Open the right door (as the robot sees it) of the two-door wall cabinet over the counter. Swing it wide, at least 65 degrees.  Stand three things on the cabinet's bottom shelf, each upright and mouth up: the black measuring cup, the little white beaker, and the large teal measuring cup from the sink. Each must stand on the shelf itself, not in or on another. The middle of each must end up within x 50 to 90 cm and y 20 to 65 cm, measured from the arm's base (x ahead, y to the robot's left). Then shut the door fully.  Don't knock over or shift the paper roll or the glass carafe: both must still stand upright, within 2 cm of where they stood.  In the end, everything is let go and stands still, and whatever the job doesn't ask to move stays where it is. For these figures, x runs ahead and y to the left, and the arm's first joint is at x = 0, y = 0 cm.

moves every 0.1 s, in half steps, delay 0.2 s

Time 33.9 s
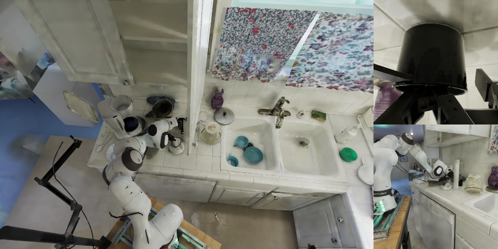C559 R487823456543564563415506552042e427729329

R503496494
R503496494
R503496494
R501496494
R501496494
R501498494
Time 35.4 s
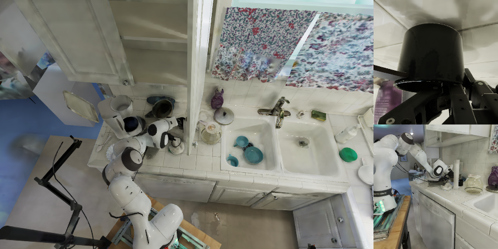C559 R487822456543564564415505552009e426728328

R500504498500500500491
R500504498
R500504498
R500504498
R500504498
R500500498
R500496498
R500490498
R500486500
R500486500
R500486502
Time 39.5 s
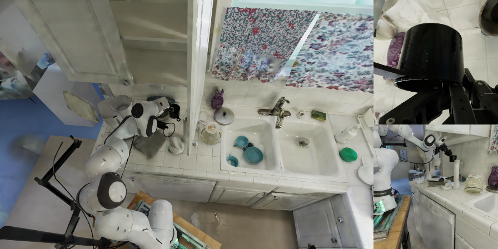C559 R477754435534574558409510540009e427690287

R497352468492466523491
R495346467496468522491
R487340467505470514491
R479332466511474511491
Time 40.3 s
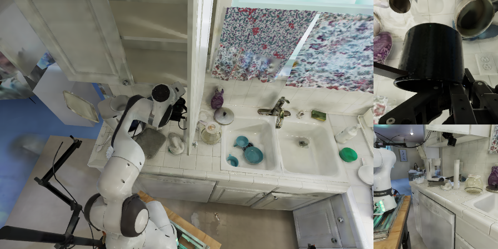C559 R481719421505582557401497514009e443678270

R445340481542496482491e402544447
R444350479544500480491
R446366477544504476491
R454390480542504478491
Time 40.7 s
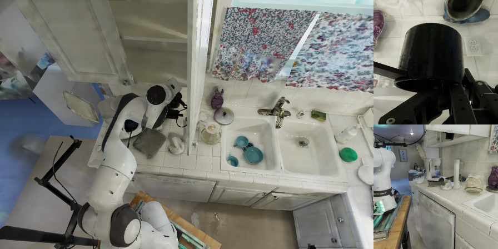C559 R475704419504574567400499508009e437681264

R461406482542504480491e418554456
R467416483540504483491e423554463
R473422484538504483491
R483432486529506485491
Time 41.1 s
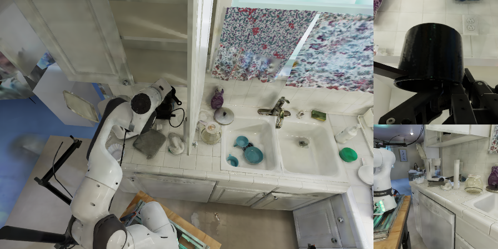C559 R469695417509564576400504508009e428686259

R487440491523504488491
R488446497519504492491
R490446501519502494491
R490446503519502494491
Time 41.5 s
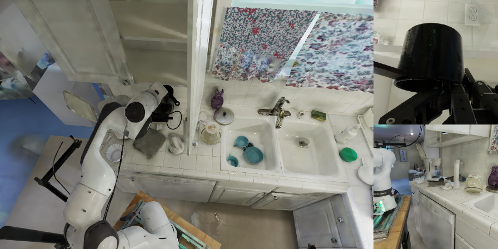C559 R468693415512560579401507509009e423689256

R490446503517502493491e480516496
R488456501512502495491
R488468499508502497491
R496480502506502499491
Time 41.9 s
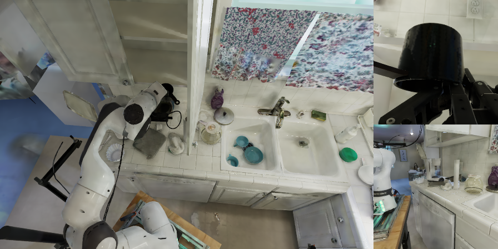C559 R467689415513555582401508510009e422690255

R502490504
R506498505
R505502507
R501502506
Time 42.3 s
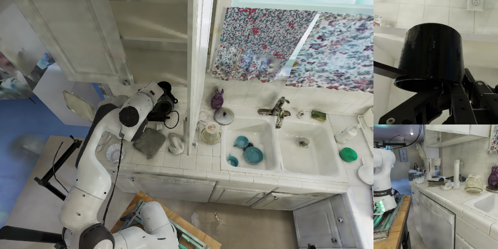C559 R467687414515552584401509511009e420692255

R497502506
R493502505
R493500505
R496500504
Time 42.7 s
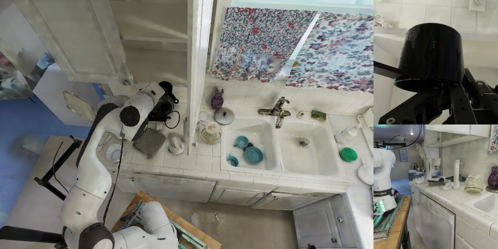C559 R467687415515552584401509512009e420692255

hold
hold
hold
hold
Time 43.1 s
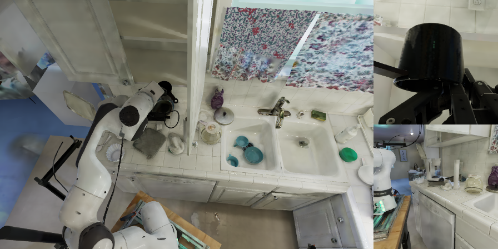C559 R467687415514552584401509511009e420692255

hold
hold
hold
hold
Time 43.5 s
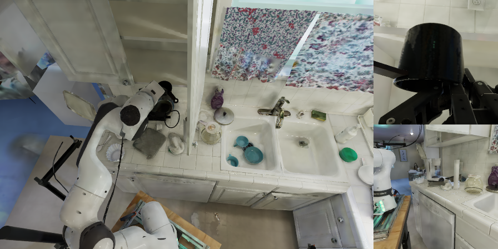C559 R467687415514553584401509511009e421691257

R510502525492502499491
R521502554486506501491
R532504573480508500491
R544502586480508500491
R548502591482504502491
R545500584486502503491
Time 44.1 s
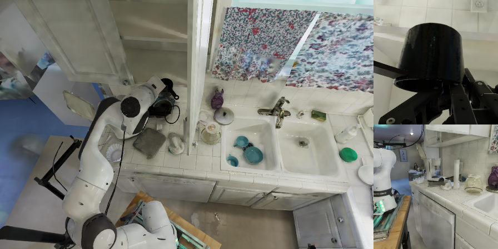C559 R469688423517557580401510513009e423689265

R541500584490500503491
R538502586492498503491
R535504583494496501491
R534504585498496502491
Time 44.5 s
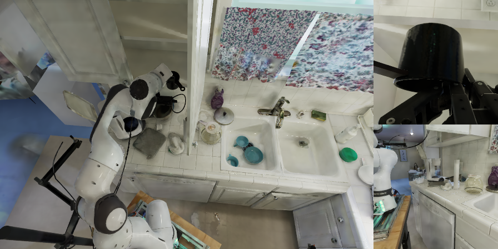C559 R477688436517561577402510514009e430686279

R536502586504496500491
R524500564
R521504560506498499491
R519508562510498497491
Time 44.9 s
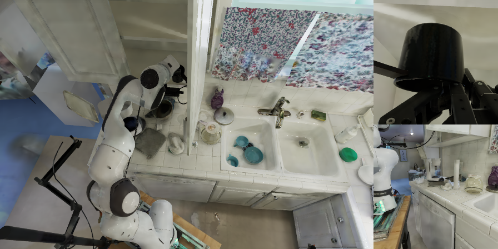C559 R483688449515560578401508513009e438684289

R518518570510498495491
R521528574510496495491
R518538570507494495491
R512544563502494496491
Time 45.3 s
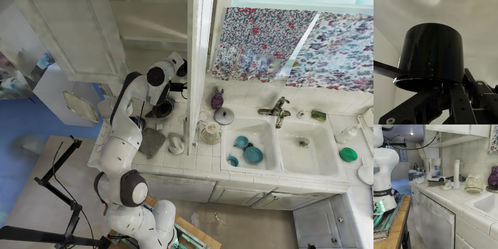C559 R487688459515554583401507514009e444685297

R504546545500494496491
R499548528498496496491
R497552516496496496491
R493556509495498493491
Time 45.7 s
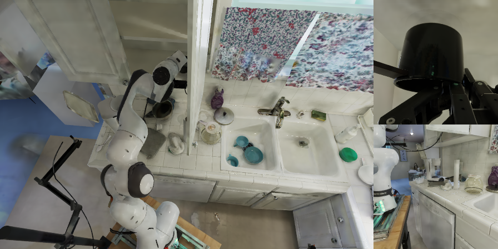C559 R489690465514552585401506512009e447686302

R495554508495498493491
R497550506495500493491e496504504
R502548504495500493491
R504548502494500495491
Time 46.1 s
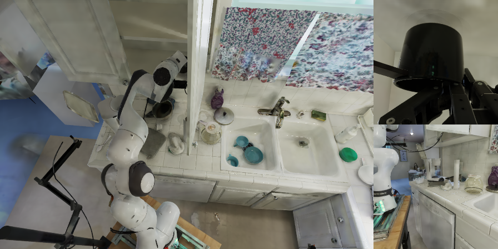C559 R488691466513551585401507511009e447687303

R504548500492500495491
R502546498492500495491
R502540498495500493524
R502526498496500496524
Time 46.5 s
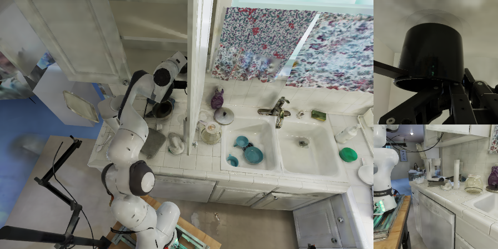C559 R488694467513552584401507511009e447687303

R500514498498500496523
R500504498498500498514
hold
hold
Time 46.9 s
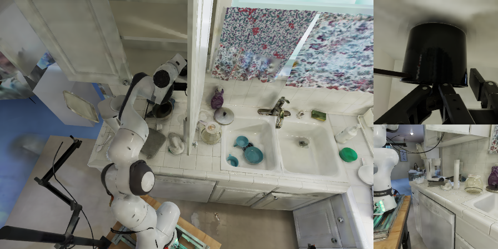C559 R489697467515553584401509511033e447687303

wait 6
R498480482
R495460465
R487454443
R479458424496498504500
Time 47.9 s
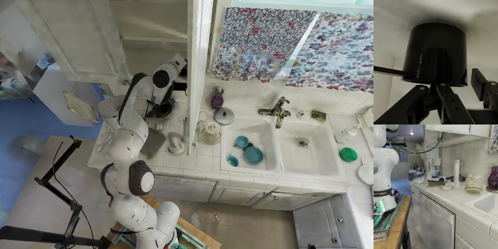C559 R489695465516552584401511512033e446686301

R480476436495496506500
R474500431492494501500
R470518427486494497500
R465524419485494491500
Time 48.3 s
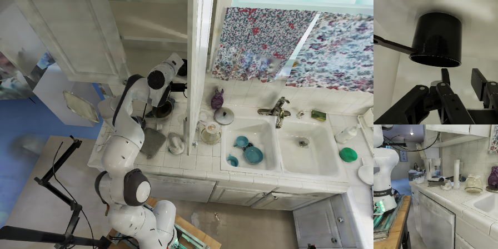C559 R486689455516553583401513511033e444683292

R459532418483492484500
R461536418482492478500
R465540419480494474500
R475526438486498479500
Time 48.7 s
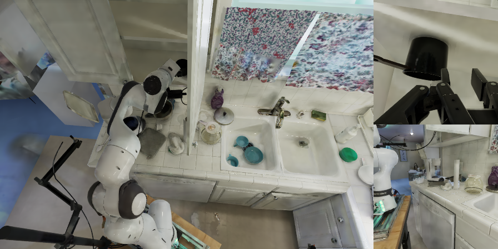C559 R481695444514560579402518504033e440681282

R479530444488496477500
R481540444486494475500
R477552442484492472500
R482536454488494479500
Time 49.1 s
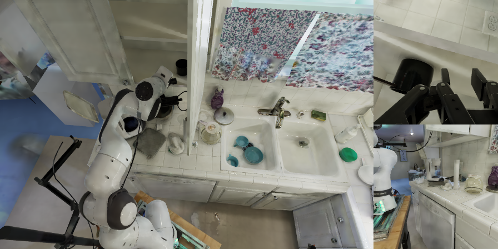C559 R476702435517565574404528498033e434683275

R483542462490492477500
R485550471490490477500
R482564474490488475500
R487544483494492479500
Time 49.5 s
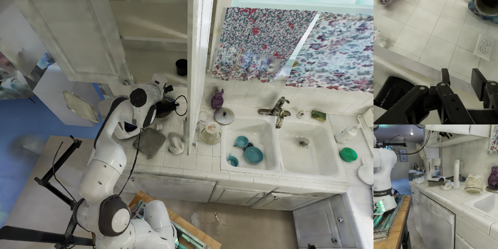C559 R472713429520569570408537490033e430685271

R486546497498490478500
R487552507500486478500
R485564513498484476500e497502506
R489548513500488482500
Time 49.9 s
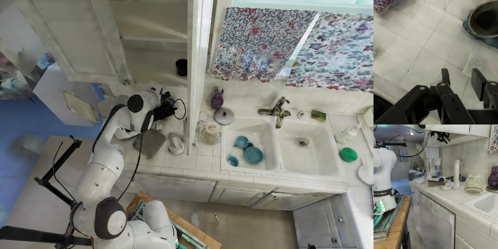C559 R470726426523571566414546480033e427686269

R486550519501486484500
R486554527501482484500
R485566533499478484500
R491550533501482488500
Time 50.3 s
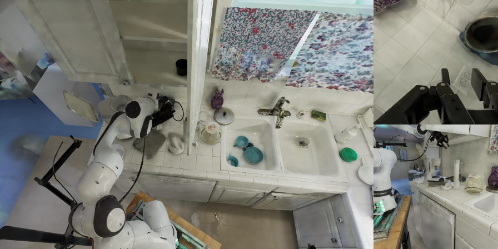C559 R467735426525571566419553473033e427686270

R493550535501480488537
R492552539503478488537
R490564543501476488535
R493550537503480492525
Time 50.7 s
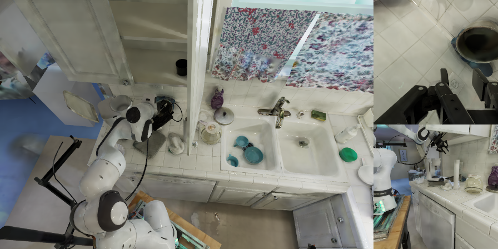C559 R465748428524571566428559462050e429685274

R493552537503478492515
R491554537503474490506
R486566539501472490500
R493544534503478494500
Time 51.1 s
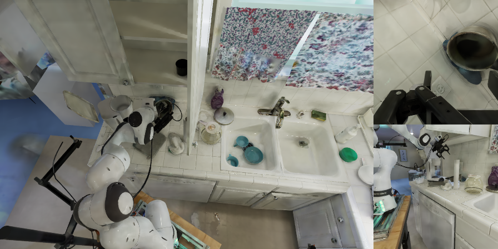C559 R463758431522571567436562455070e432685279

R491544531501476494500
R489548531501472494500
R487554531499470494500
R487560529497466494500
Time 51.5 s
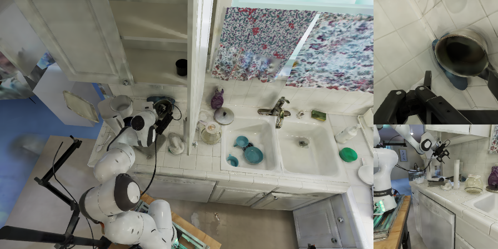C559 R460770433518572567447565445070e437684287

R486562527495462493500
R490542525496468496500
R490536525492468495500
R488538525488464495500
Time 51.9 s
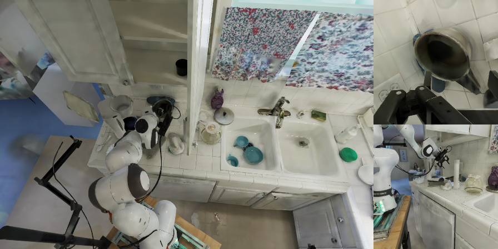C559 R457784435511575565463564433070e444684296

R486546523482460494500
R490552521477460492500
R494552518470462493500
R492550517468462493500
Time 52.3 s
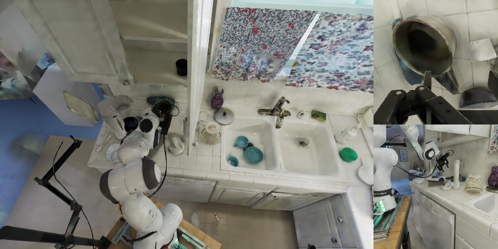C559 R452794436502580560481559421070e452685303

R492550517466464495500
R494550520468468495500e526528550
R500542522476480498500e518526546
R502542522478484498500
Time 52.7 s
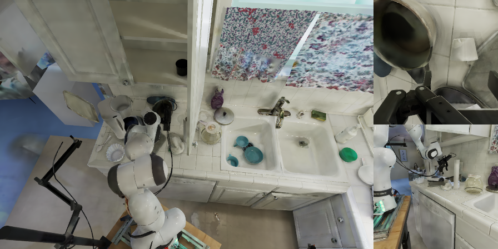C559 R449800435494589545502545411070e457686307

R506542521478486498500
R506536519480488498500
R508532521484490499500
R508530521484490499500
